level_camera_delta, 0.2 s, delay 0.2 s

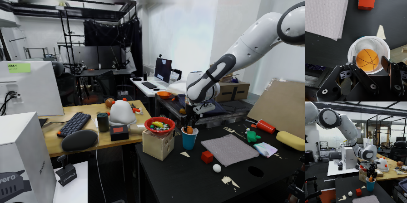R 227 466 788, -1 100 1, -84 0 -54, 63. Camera 597, 0 35 94, 100 0 0

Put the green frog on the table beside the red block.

R534448464499500499515
